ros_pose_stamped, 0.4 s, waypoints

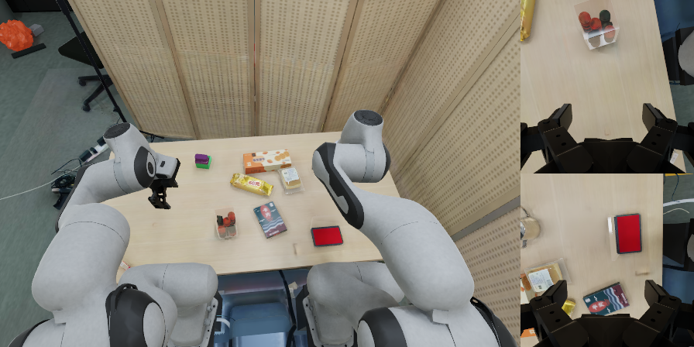R 330 -251 321, 1 2 -100, -100 1 -1, 85. L 305 311 285, -4 -17 -98, -99 14 2, 78. Camera -154 20 1131, 55 -2 -84, -1 -100 2
right_pose: {position: {x: 0.3298, y: -0.2508, z: 0.3211}, orientation: {x: -0.702, y: 0.712, z: 0.002, w: 0.011}}
right_gripper: {position: 0.0850}
left_pose: {position: {x: 0.3049, y: 0.3112, z: 0.2851}, orientation: {x: 0.653, y: -0.752, z: 0.051, w: 0.072}}
left_gripper: {position: 0.0777}

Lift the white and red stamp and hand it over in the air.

left_pose: {position: {x: 0.2543, y: 0.4202, z: 0.2108}, orientation: {x: 0.571, y: -0.797, z: 0.092, w: 0.174}}
left_gripper: {position: 0.0689}
